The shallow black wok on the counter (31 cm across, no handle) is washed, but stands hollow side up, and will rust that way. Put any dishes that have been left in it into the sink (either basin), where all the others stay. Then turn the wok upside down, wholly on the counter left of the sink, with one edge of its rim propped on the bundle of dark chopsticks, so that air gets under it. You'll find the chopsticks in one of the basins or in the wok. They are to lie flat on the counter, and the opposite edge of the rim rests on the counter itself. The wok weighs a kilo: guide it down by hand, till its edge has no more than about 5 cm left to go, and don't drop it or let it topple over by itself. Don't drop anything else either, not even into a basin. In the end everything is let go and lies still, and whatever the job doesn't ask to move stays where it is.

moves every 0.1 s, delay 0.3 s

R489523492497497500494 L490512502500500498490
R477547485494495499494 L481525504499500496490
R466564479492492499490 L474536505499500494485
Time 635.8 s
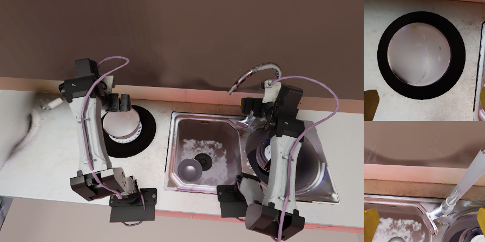C558 R577647362499557582600501500093 L439647356499590544600498505092

R464562479493492498493 L474536507500502493490
R464547486497491496490 L476534510502504493485
R461537491499490494494 L476534512503505492489
R462522497505486490493 L477536512502506492484
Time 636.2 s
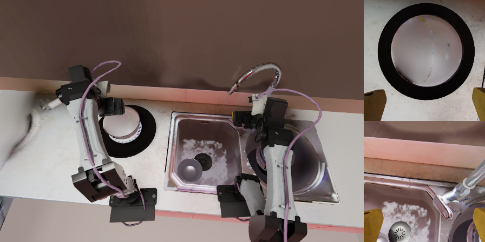C558 R567667354491565575599501511083 L431657355502591541599494510075

R466513501509483487500 L477536512502506492490
R468505505512481485494 L478535512503505493486
R465499507514479483500 L479533511503505493491
R460496508514477483494 L483528509503505493490
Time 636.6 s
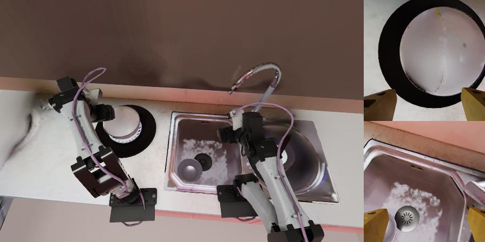C558 R552679348481568571595494531074 L421669357508591540599487510055

R459496509514476482495 L486524509503504494494
R458497509514476482494 L491518506502504495494
R457497509514476482500 L495514504502504495500
R455496508514475483494 L499509503502503496500
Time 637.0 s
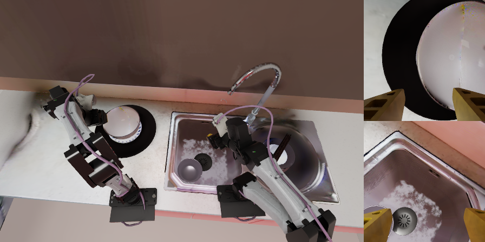C558 R536681348470564571578473557065 L412680359514591540598481509040

R454495509514475484495 L502505501501503496500
R453493509515474485494 L505503500501503496500
R451490509515473486500 L506503499500502496500
R448485509516472487494 L505503499500502496500
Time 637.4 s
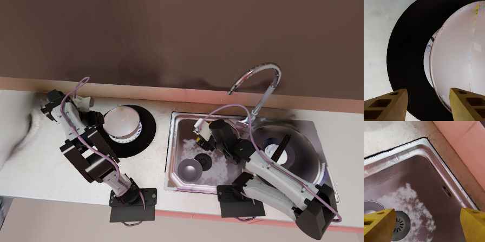C558 R522686347463566565551456574058 L410682360515590541598480508038

R445480510517471488495 L505503499500502496500
R444482509516471488494 L505503498500501497500
R444486507515470487500 L504502498
R444488505514470487494 L503501498
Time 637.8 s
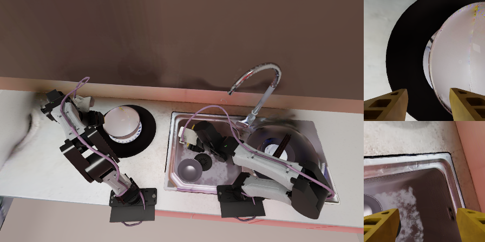C558 R508688347456567559519442579051 L411682360517589542598479506038

R444489504513469487495 L502500499
R444490503512469487494
R444491502512468486500
R445494500511469486494
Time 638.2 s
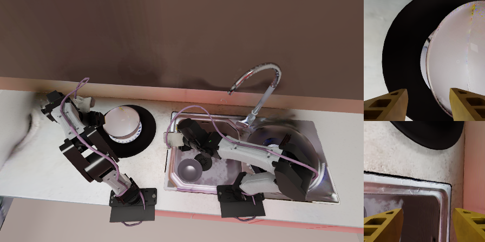C558 R494689347451569553490435575045 L411683360518589542597477506038

R448497498510469485500
R456500497508472486495
R462501496507475487500
R472502495505480489500
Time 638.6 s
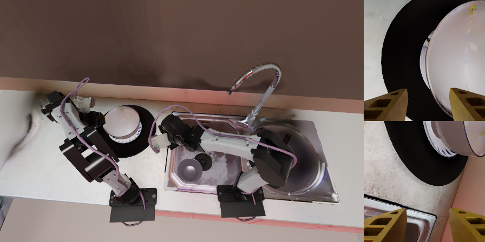C558 R475688348445571544457431558037 L411683360518589542597477506038

R477502495504483490500
R486501495502489493500
R491501496501493496500
R495501495500495498500
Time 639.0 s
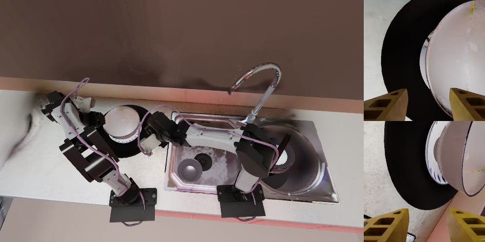C558 R467688348445574539441433545036 L411683360518589542597477506038

R496500496500497499500
R496500496499497499500
R496500497
R496499497
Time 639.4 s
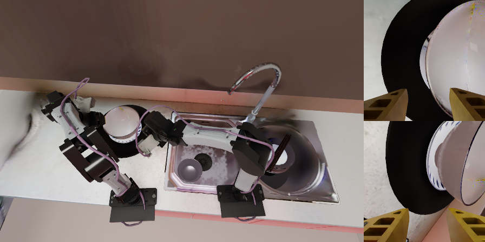C558 R466689348445575538438433542036 L411683360518589542597477506038

R496499499
R498500499
hold
hold
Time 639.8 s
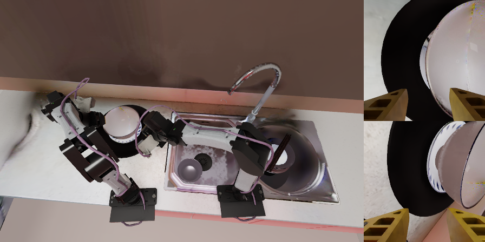C558 R465688347445575536437434541036 L411683360518589542597477506038

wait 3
L503514506
L505528512
L506534516500500500494
L503532519500500501494
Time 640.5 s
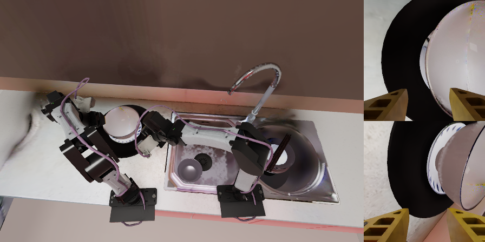C558 R465689347445576536437434541036 L412685360519589542597477506038

L498527519501499501495
L497526517
L497521513
L498518511
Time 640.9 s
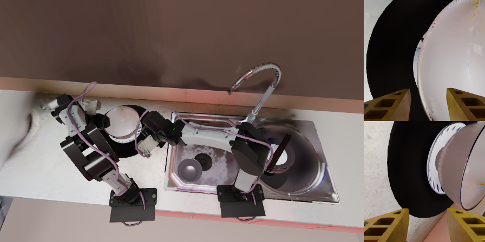C558 R465689347445576536437434541036 L415693363520589541597476506032

L498513509499499501469
L498511506499500501469
L498509504499500501488
L501507503
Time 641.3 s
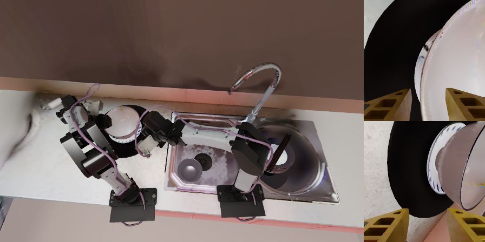C558 R465689347445576536437434541036 L415696366518589542597477506012

L501507503
L501506503
L501506503
L502506502
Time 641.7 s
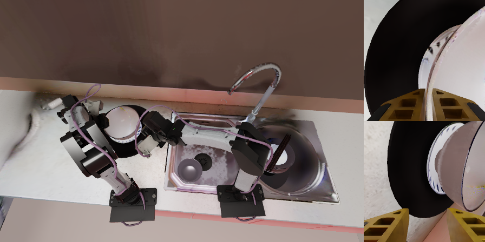C558 R465689347445576536437434541036 L414697366517589542597479507004

L501504501
L501503500
L500503499
L500503498
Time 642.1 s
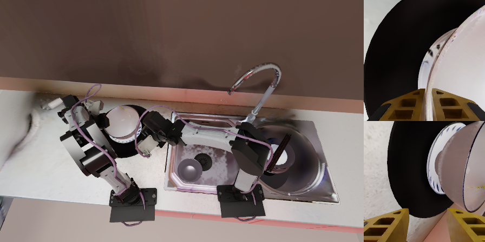C558 R465689347445576536437434541036 L414697367517589543597478506004

L500502498
L500502498
L500502498
L499487498
L499471498
L494456499
L491443500
L478438502504500499496
L467440501505499498496
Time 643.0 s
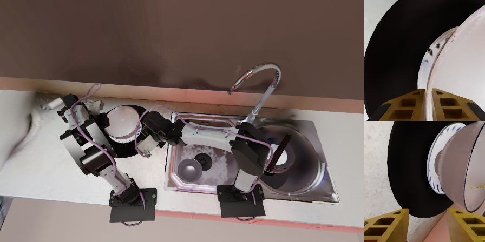C558 R465689347445576536437434541036 L413694366517591538598479507004

R493509505 L459448498504499496496
R486518510 L461454496504500496496
R482524513 L472458496504502495496
R481522515 L481459497505503495496
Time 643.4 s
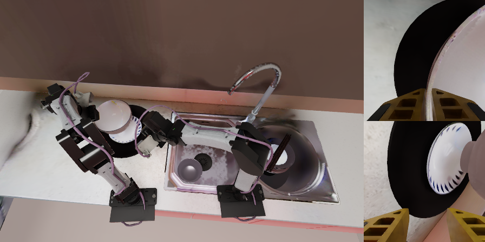C558 R465689347445576536437435541036 L401682367513591538598482509004

R482513514502500503500 L491463497505503494496
R482506514502500504500 L496466498506502494496
R485502511502500504500 L505472498506502494496
R488502509502500503500 L510475499507501494496
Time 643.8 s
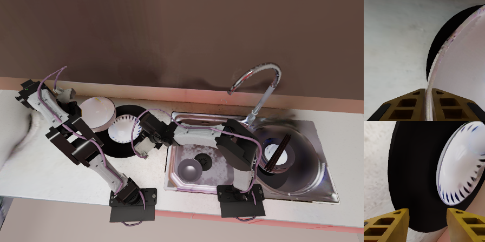C558 R460700349448578534435437542036 L388676366513592537598483508004

R493500506 L512476501507501494496
R496498505 L511476502508500495496
R497496504 L510476504508500495496
R497496503 L509476504509499495496
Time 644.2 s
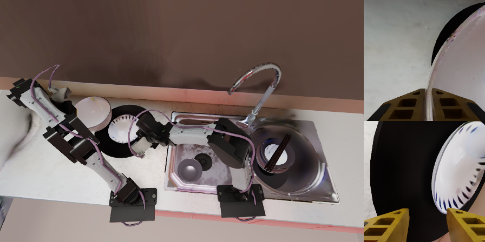C558 R457702351446577535436436542036 L387674364515593535598482507004

R498496503 L509478504508499496496
R499497503 L507483503507499497496
R499499502 L507486502505500498496
L505488501504500499496
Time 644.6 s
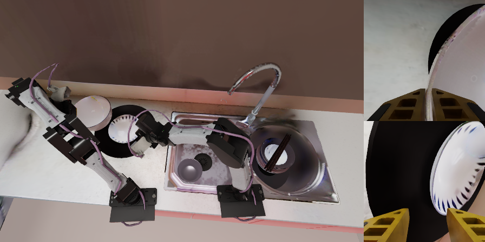C558 R456701351445576536437435541036 L388672365517591537598479507004

L503489501503499500496
L501492500
L500496500
hold
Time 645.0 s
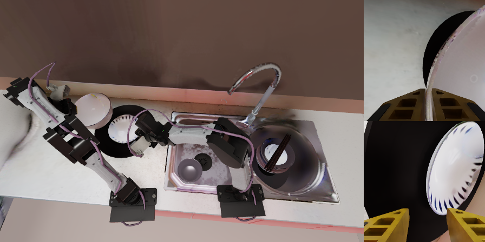C558 R456701352445575536437434541036 L389670365519589540597477505004

L498502500
L498502500
L498502500
L499502501
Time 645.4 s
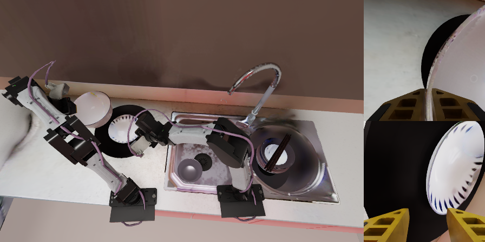C558 R456701352445575536437434541036 L390668365518589542597477506004

L499502501
L499502501
L499502501
L499502501
L499502500
L499503500
L499503500
L499503500
L499503500
R491511505500500500494 L499503500
R482523511500500500494 L499502500
R479527513500500500494 L499503500
R482525512 L499503500
R486514510 L499502500
R486506510502500503500 L499502500
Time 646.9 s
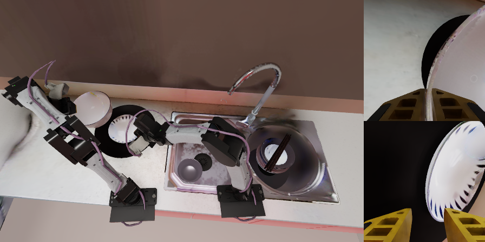C558 R452707354446576535436435541029 L389668365518589542597477506004

R488502508502500503500 L500502500
R491503506 L500502500
R495502504501500501472 L500502500
R497501502500500501472 L499502500
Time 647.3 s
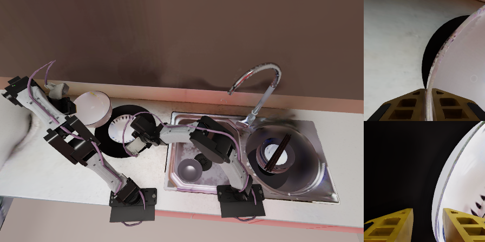C558 R448712357446576535436435541028 L389668365518589542597477506004

R499499501500500500490 L499502500
R500500501 L500502500
hold
hold
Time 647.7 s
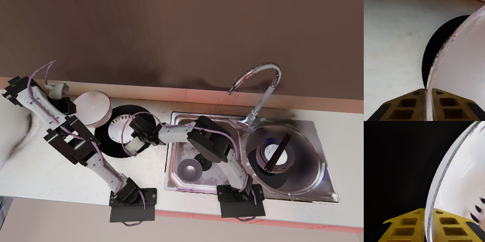C558 R446713357445575535437434541005 L389668365518589542597477506004

hold
hold
hold
hold
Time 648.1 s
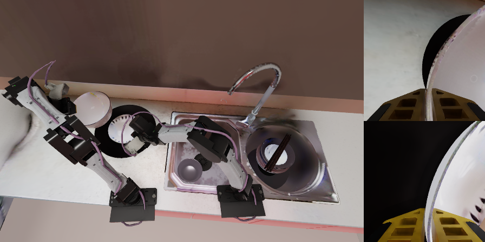C558 R446713357445576535436435541005 L389668365518589542597477506004

R505482499
R509464498
R523452496500504500496
R536441495501509501496
R552444495503518504496
R563451496505526507496
R571463498506532507496
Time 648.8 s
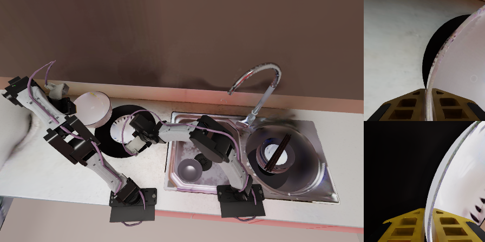C558 R454708355451581534434441546005 L389668365518589542597477506004

R574472501506535506496
R573475502507537507496
R574475501508537507496
R575476498506536507496
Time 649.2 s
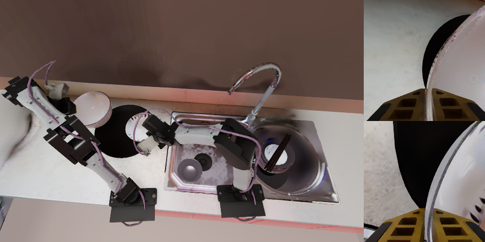C558 R474703352462581544444442559005 L389668365518589542597477506004

R576480496504535506496
R576484493500532505496
R577490488497529503496
R578495484495527502496
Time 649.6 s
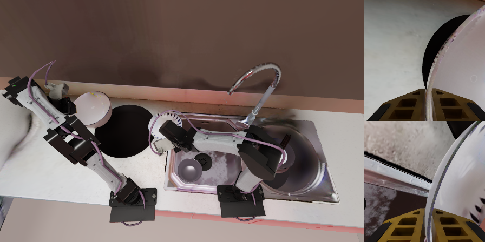C558 R500701350479581554468442575005 L389668365518589542597477506004

R577499479494525501496
R575506476492524500496
R573511474490523500496
R561526477491519500496
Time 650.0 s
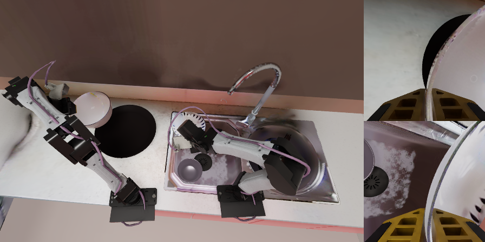C558 R522700347492585552487447584005 L389668365518589542597477506004

R550539479493514500496
R529552486497507500496
R512555495501502502496
R498554507506500504496
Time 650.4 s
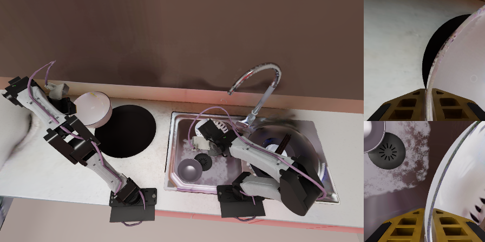C558 R544708341505591541507458591005 L389668365518589541597477506004

R492552516510500505496
R490550520513500506496
R489549523514500506496
R488543525515500507496
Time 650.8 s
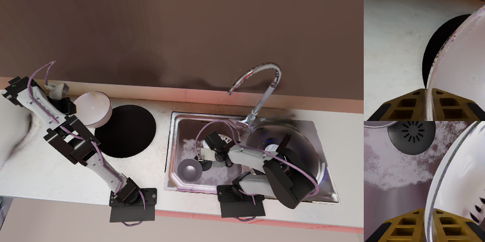C558 R550733333510595531507468595005 L389668365518589541597477506004

R486537528516500508496
R485523529517500508496
R486513528517500508496
R488504526515500506496
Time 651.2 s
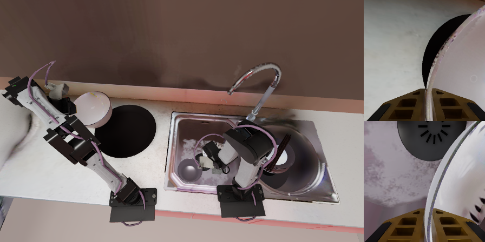C558 R551750332511595529507470595005 L389668365518589541597477506004

R491502522513500505496
R494500516510501503496
R497500511508501502496
R500497507506501501496
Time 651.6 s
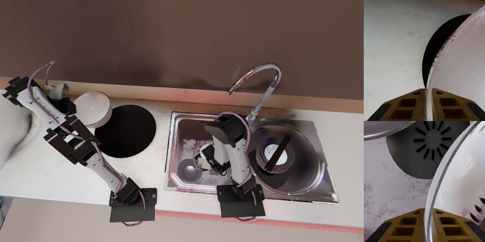C558 R548756336506593536508463593005 L389668365518589541597477506004

R501495506505501500496
R501495503504501500496
R502494503504501500496
R502495502504501500496
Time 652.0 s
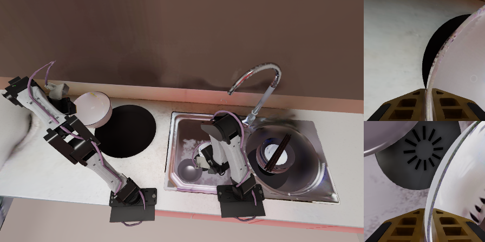C558 R547758338504592539509460591005 L389668365518589541597477506004

R503495502503501499496
R502495502503501499496
R503496502
R503496501
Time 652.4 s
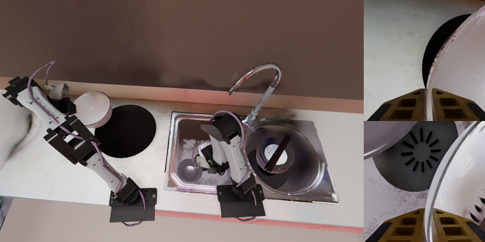C558 R546757339503591541509459591005 L389668365518589541597477506004

R501496503
R499497503
R499497504
R499499502
